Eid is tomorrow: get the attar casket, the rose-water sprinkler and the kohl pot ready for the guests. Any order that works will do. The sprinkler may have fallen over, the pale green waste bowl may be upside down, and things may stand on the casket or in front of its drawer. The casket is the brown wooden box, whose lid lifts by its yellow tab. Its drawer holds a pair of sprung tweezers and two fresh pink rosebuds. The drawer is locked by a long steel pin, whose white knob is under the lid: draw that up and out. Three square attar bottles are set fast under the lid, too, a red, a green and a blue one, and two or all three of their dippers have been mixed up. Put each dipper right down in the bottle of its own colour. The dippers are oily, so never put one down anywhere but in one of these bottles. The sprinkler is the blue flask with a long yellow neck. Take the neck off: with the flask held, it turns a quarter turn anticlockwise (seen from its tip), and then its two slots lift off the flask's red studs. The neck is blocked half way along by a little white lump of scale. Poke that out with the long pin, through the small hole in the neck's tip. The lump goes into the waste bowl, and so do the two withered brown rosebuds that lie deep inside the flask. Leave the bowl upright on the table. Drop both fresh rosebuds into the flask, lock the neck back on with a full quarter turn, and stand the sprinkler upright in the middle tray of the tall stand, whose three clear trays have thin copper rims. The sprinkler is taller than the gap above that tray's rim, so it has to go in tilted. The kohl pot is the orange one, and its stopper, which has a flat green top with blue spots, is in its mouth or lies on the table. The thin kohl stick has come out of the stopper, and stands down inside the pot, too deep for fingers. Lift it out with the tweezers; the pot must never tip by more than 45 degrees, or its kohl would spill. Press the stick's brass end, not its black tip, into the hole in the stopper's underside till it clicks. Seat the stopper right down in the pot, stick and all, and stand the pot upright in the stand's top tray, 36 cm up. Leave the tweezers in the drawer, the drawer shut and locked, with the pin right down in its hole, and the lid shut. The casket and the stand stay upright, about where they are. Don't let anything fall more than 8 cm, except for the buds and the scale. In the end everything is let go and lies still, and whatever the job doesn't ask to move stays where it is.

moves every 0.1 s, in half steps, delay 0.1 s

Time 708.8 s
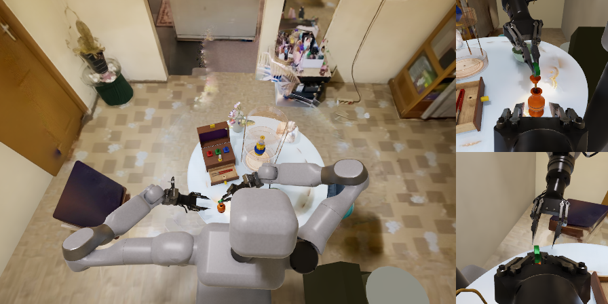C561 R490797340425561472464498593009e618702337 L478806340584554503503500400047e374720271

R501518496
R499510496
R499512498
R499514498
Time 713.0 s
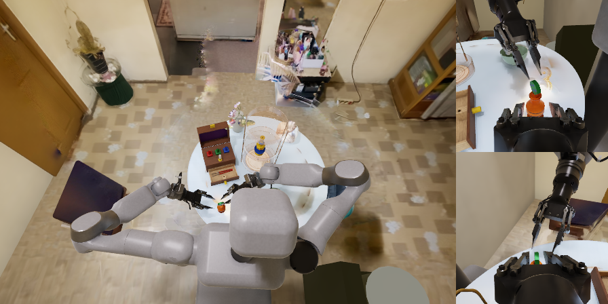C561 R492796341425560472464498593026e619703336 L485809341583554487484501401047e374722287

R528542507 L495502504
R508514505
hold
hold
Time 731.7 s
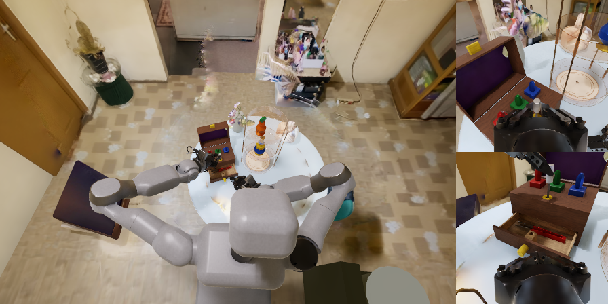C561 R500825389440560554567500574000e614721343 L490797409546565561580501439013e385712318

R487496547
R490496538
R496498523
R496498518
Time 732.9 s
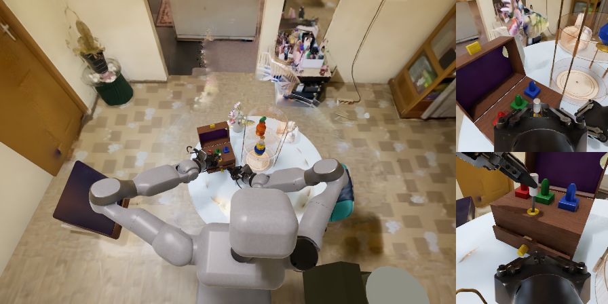C561 R497825402440559554567500574000e608720347 L490797409546565561580501439013e385712318

hold
hold
R498498505
R496498508
R497498510
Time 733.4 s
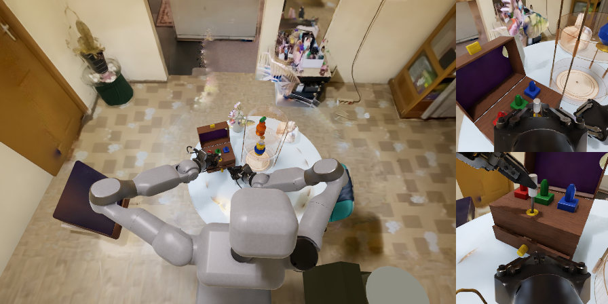C561 R497825402440559554567500574000e608720347 L490797409546565561580501439013e385712318

R496498508
R497498510
R497498510
R500500500
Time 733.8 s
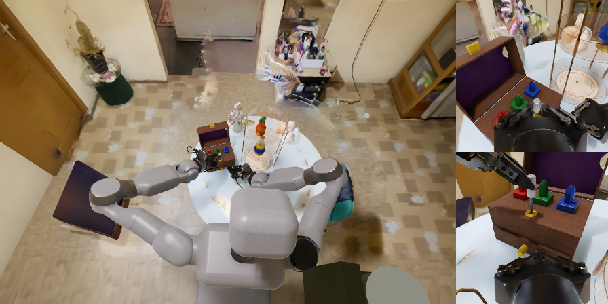C561 R496825403440560553567500575000e607720347 L490797409546565561580501439013e385712318

R500500500
hold
hold
hold
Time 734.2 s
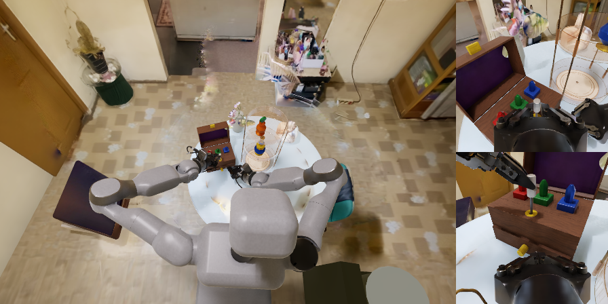C561 R496825403440559554567500574000e607721347 L490797409546565561579501439013e385713318

L500506500
L500512500
L500514500
L500516500
L500518500
L499518498
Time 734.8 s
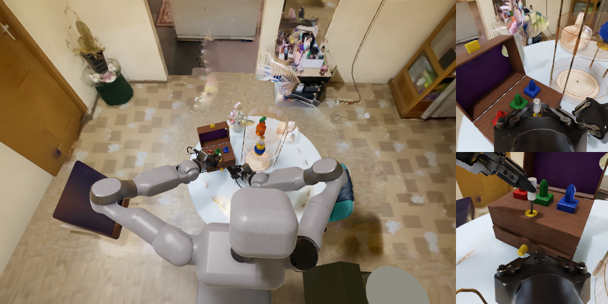C561 R496825403440559554567500574000e607721347 L490799409546564561579501439013e386713318

L499520498
L500500500500500500490
L500500500
hold
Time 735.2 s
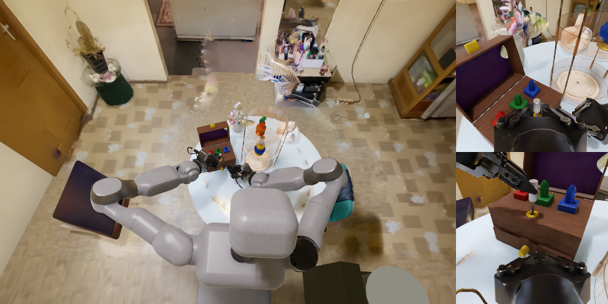C561 R496825403440559554567500574000e607721347 L491798409546564562579501439013e386713319

hold
hold
L499498498
L500490500
L500492500
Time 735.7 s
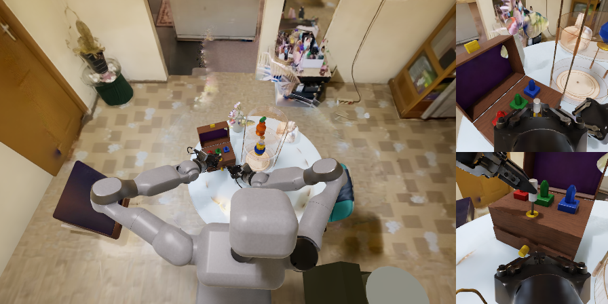C561 R496825403440559554567500574000e607721347 L491798409546564561579501439013e386713319

L500494500
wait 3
R499500503
R498500507
R498500507
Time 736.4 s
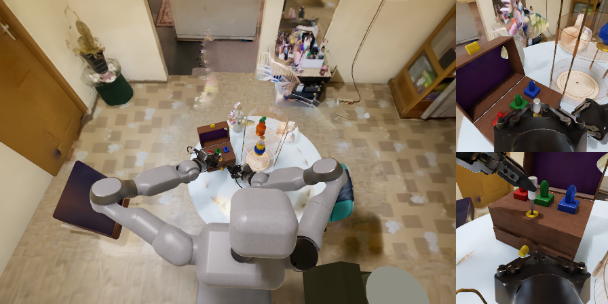C561 R496825403440559554567500575000e607721347 L491797409546564561579501439013e386713318

R498500507
R498498507
R500500500
hold
hold
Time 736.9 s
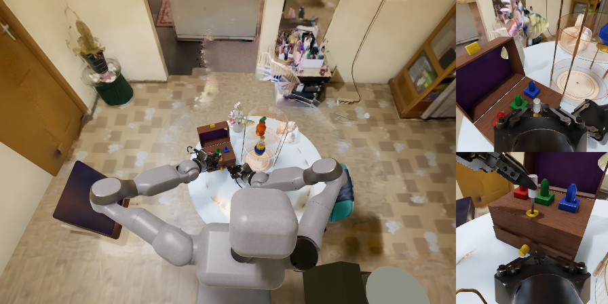C561 R496825403440559554567500574000e607721347 L491797409546564562579501439013e386713318

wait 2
L500508500
L500514500
L500514500
L500516500
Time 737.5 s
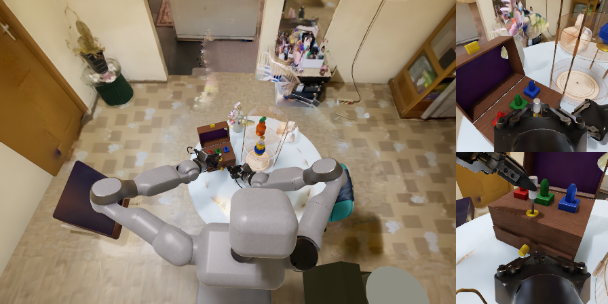C561 R496825403440559554567500574000e607721347 L491798409546564562579501439013e386713319

L498518501
L498516501
L497516499
L500500500
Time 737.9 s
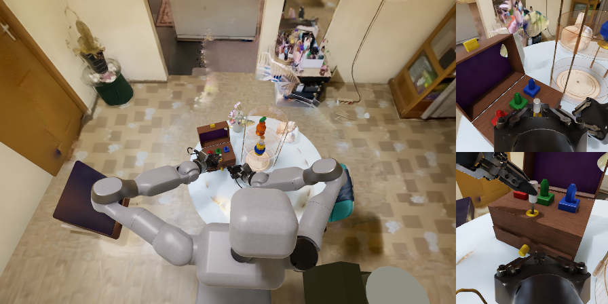C561 R496825403440559554567500574000e607721347 L491800409547563562579501439013e386714319

hold
hold
hold
hold
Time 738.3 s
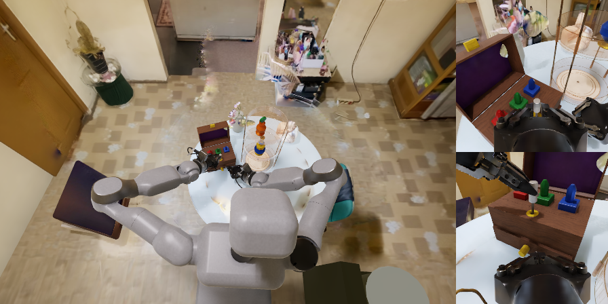C561 R496825404440559554567500574000e607721347 L491799409546564562579501439013e386713319

L500496500
L500490500
L501492502
L501494502
hold
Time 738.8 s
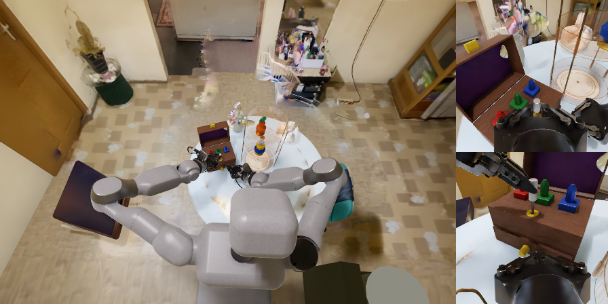C561 R496825403440559554567500574000e607721347 L491799409546564561579501439013e386713319

hold
R499500503
R498500507
R498500507
R500500500
R500500500
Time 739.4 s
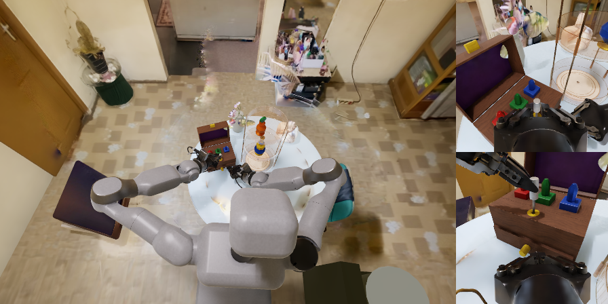C561 R496826403440559554567500575000e607721348 L491798409546564561579501439013e386713319

hold
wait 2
L498506501
L496512499
L496514499
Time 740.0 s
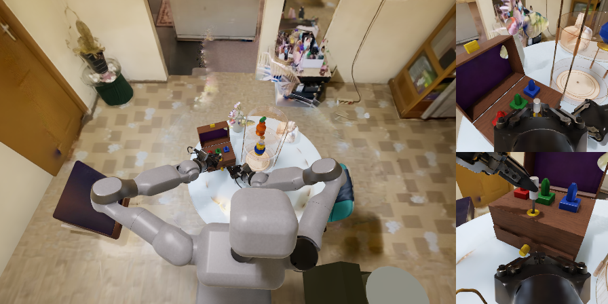C561 R496826403440559554567500574000e607721348 L491798409546564562579501439013e386713319

L492516496
L492520496
L492522496
L492524496
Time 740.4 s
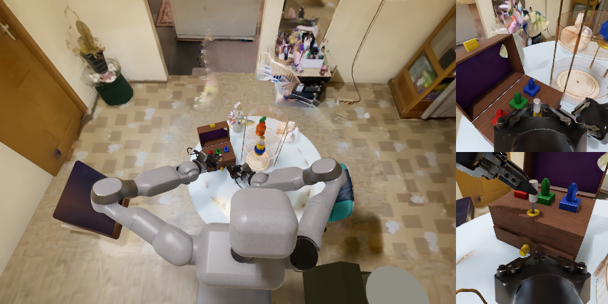C561 R496826403440559554567500574000e607721348 L491800409547563562579501439013e386714319

L493524498
L493524498
L493524498
L492526496
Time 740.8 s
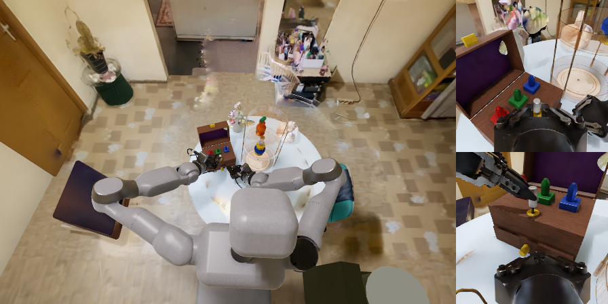C561 R496826403440559554567500574000e607721348 L490803409547563562579501439013e386715319

L492526496
L493520498
L493514498
L493512498
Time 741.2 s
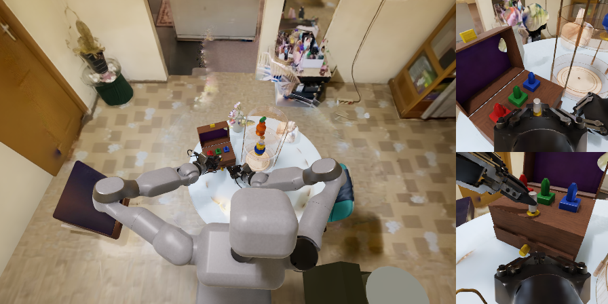C561 R496826403440559554567500574000e607721348 L490804409547563562579501439013e386715320

L493512498
L493512498
L493512498
L495510498
L495508498
L495506498
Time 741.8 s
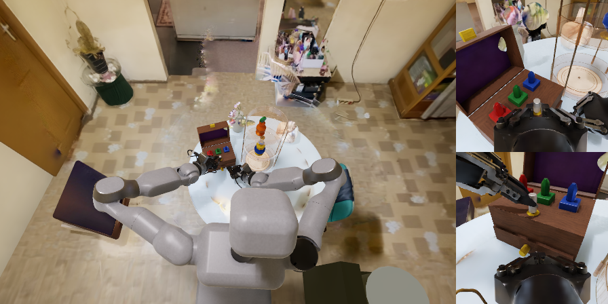C561 R496826403440559554567500574000e607720347 L490805409547563562579501439013e386715320

L496506499
L496506499
R506448494 L496506499498500501520
R510396486 L496504499498500501520
R515400476 L497502499500498500517
R519440459 L506494500501500497506
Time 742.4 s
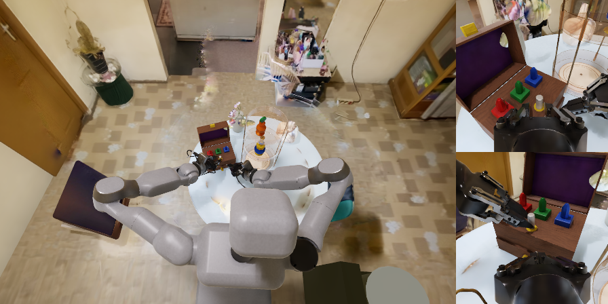C561 R497810402440558555567499574000e611715344 L488806409545564562580502440030e386715319

R524534460 L495468481
R520602467 L478442468499502498500
R519592476494498496500 L474410510494514496500
R511536490 L477392555490524495500
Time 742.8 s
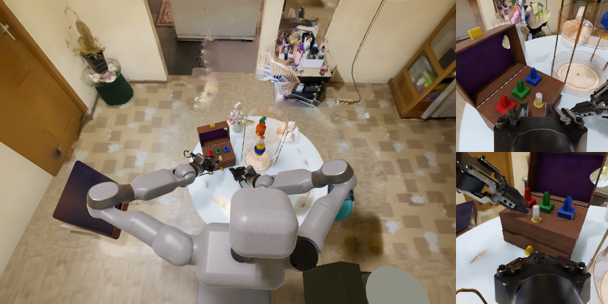C561 R501821396440559554566500575000e613716343 L487799403551567555576496435031e384713315

L459382611492524495500
R501504497 L456396618489528493500
R501504497 L446414628487528492500e552470579
R501504497 L444422633487528492500
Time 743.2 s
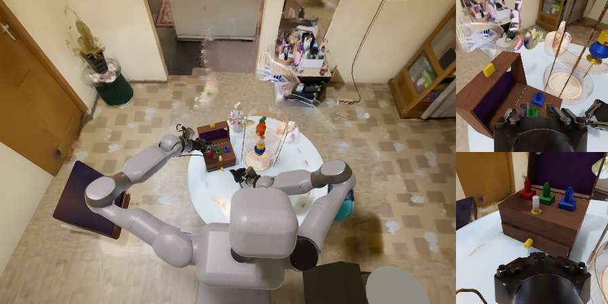C561 R501821396440559554566500575000e613717343 L480780422565568533558484420031e390707322

R501504497 L442452640487528488500
L439478643487530488500
L450504597492516495500
L467504557497506499500e565528557
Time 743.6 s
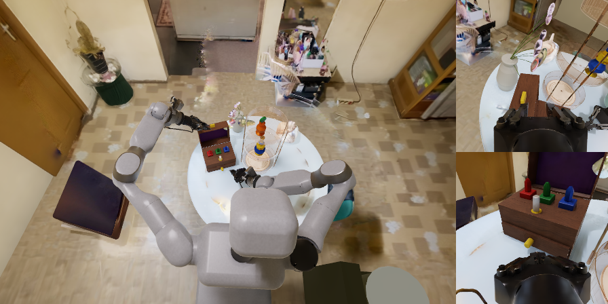C561 R501821396440559553566500575000e613717343 L473773442575564513539472412031e406706341

L482502526
L495500504
hold
hold
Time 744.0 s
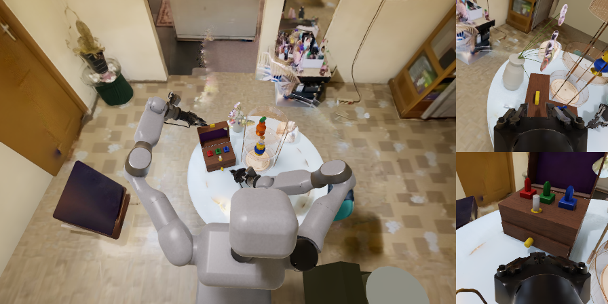C561 R501821396440560553566500575000e613717343 L471773445575565514540473412031e412709346

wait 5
L513506502502500499494
L529512502503500501494
L536520500
L536522500
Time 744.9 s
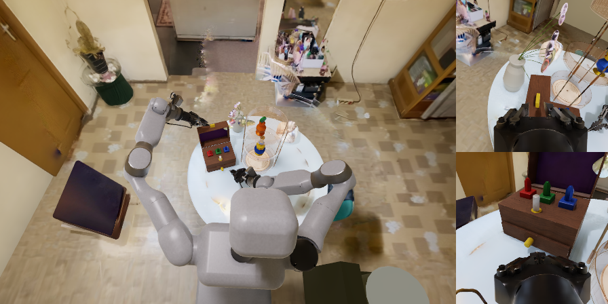C561 R501821396440560553566500575000e613717343 L475775446574565515540475412027e412710347

L533526503
L533526503
L522516503
L509504501
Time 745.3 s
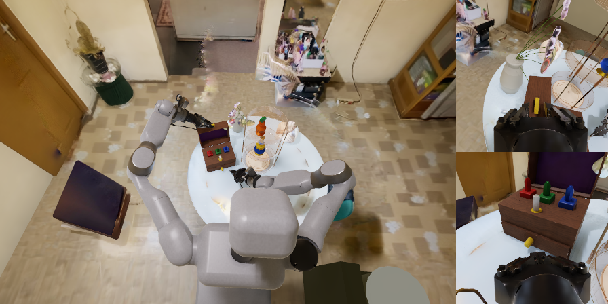C561 R501821396440560553566500575000e613717343 L480780447574565515540474412027e413711347

L504496492509500501500
L505492485518500502500
L511484466525504506500
L520480456532504507500
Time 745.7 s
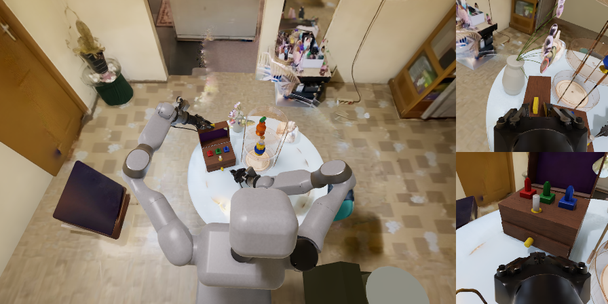C561 R501821396440560553566500575000e613717343 L480780445572565523541486410027e406709342

L524480449535506509500
L526484442535508509500
L528490441535506509500e442506434
L526496442535506509500e447516436
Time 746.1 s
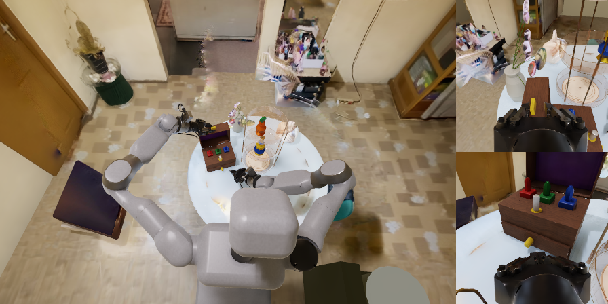C561 R501821396440560553566500575000e613717343 L482776438567562540540515409027e394707329

L528500441535508509500
L526504442535506509500
L524510442533506509500
L522514443533506509500
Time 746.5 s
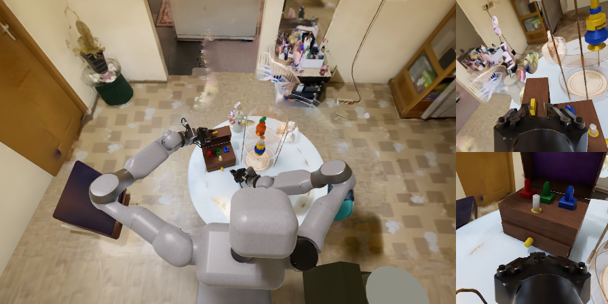C561 R501821396440560553566500575000e613717343 L485776429565554554535542416027e386710318

L521518446533506509500
L520524444531504510500
L519530446532504512500
L519534446532504512500
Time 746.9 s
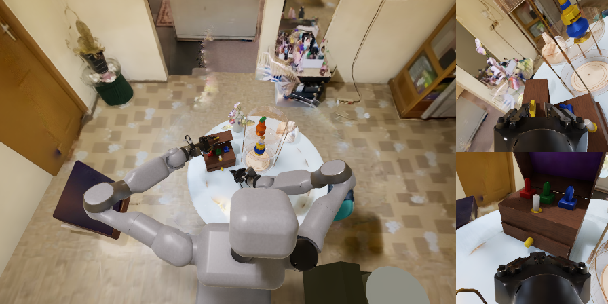C561 R501821396440560553566500575000e613717343 L488778420562542566529566431027e382713311

L516538450532504512500e490532484
L515542452530504512500e494534489
L512544457529504511500
L511542460532504512500
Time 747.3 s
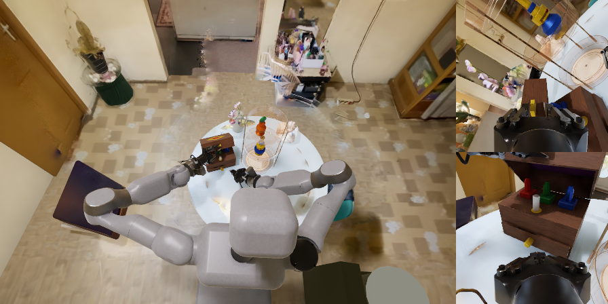C561 R501821396440560553566500575000e613717343 L491782413561529574521584450027e381719310

L508552463530502512500
L510552464530502512500
L508554469531502514500
L503556473528502513500
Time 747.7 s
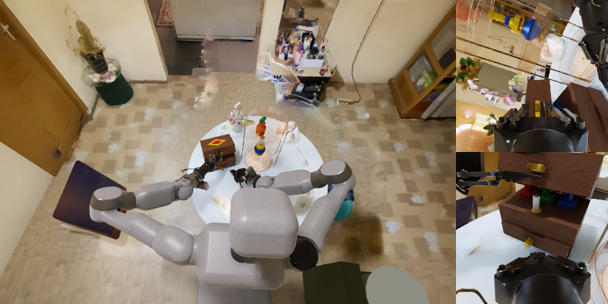C561 R501821396440560553566500575000e613717343 L493789406560514579512596474027e383724314

L500542483518500508500
L498536490513500508500
L502528493518500508500
L499532492515500507500
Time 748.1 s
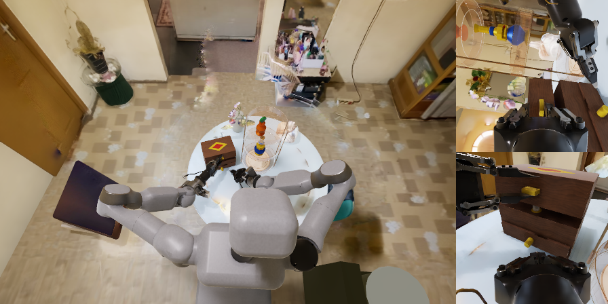C561 R501821396440560553566500575000e613717343 L494795404560506580507599488027e386730319

L499530492511500507500e507528508
L499518496506500504500e502518499
L500512500506500504500
L500512500510500505500
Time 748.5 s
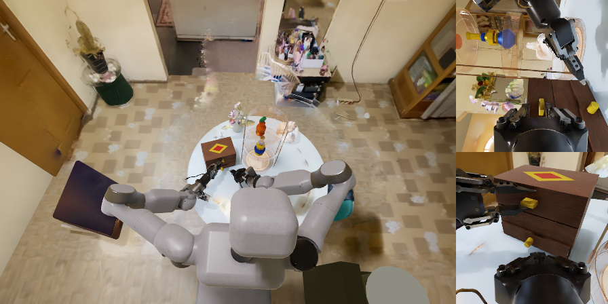C561 R501821396440560553566500575000e613717343 L494799402560503580503600494027e387734321

L499516498512500504500
L499520496510500505500
L499516498506500504500
L498510501
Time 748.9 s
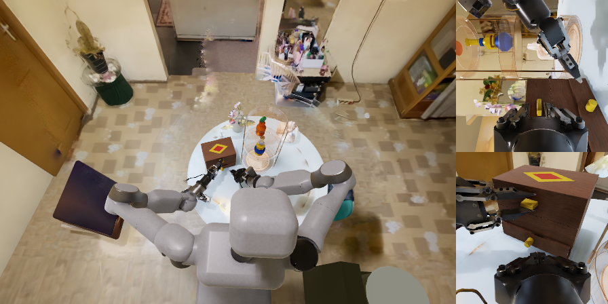C561 R501821396440560553566500575000e613717343 L494801402560498580501600501027e389736322

L498504501
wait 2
L500504500
hold
R500500500500500500540 L485502482500500500529
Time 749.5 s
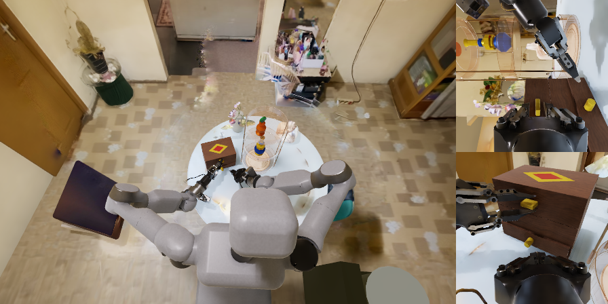C561 R501821396440560553566500575000e613717343 L494801402560498580501600502027e389737322

R500500500500500500540 L472502463500500500529
R500500500500500500540 L477504472497500499520
R500500500500500500528 L484500474497500499505
R500500500500500500515 L483492472
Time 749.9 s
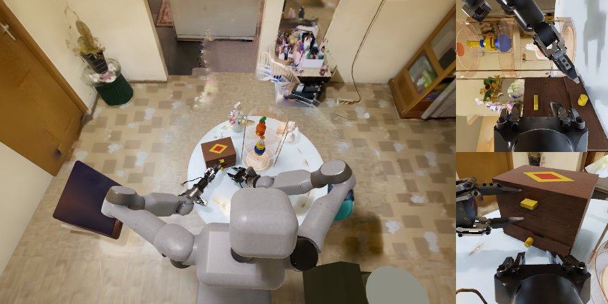C561 R501821396440560553566500575048e613717343 L490801397560498580501600501054e386735318

R500500500500500500507 L479492471
L488494485
L492492490
L493490488
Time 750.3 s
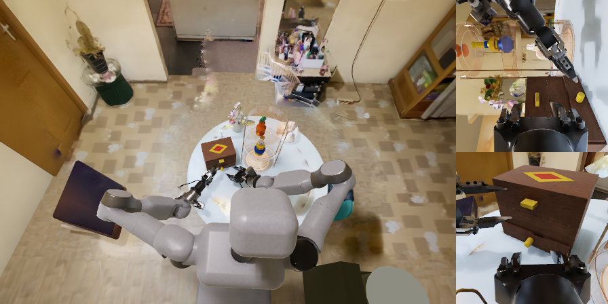C561 R501821396440560553566500575054e613717343 L487800393560499580501600501054e384734314

L491490486e487496475
L493490488e489498474
L492490490
L494490489
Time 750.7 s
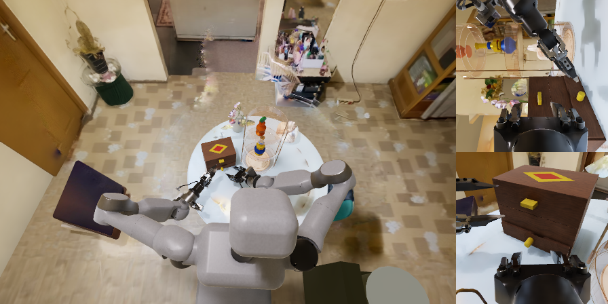C561 R501821396440560553566500575054e613717343 L485799390560499580500600501054e382733311

L494492489
L498494494
hold
hold
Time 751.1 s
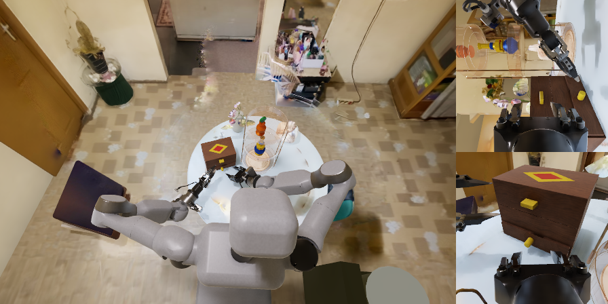C561 R501821396440560553566500575054e613717343 L484798389560499580501600501054e381732309

hold
hold
hold
hold
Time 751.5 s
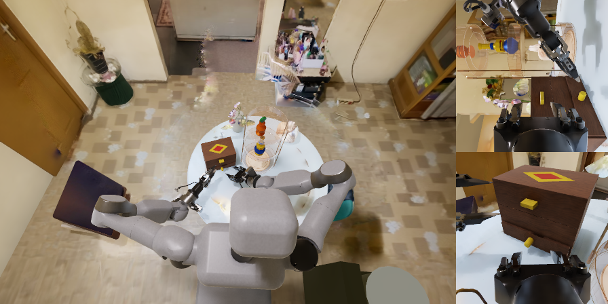C561 R501821396440560553566500575054e613717343 L484798389560499580501600501054e381732309

hold
hold
hold
hold
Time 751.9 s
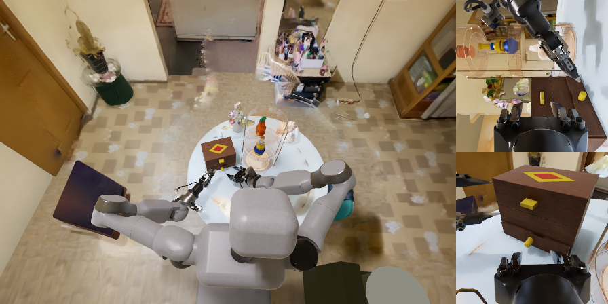C561 R501821396440560553566500575054e613717343 L484798389560499580501600501054e381732309

hold
hold
hold
hold
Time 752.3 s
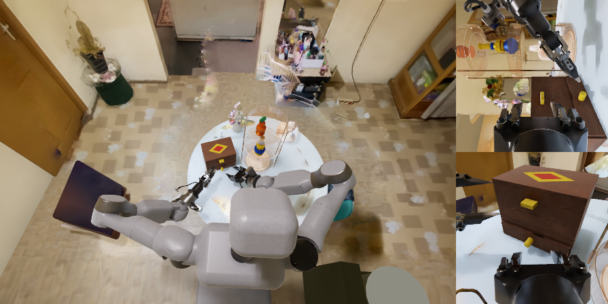C561 R501821396440560553566500575054e613717343 L484798389560498580501600501054e381732309

done
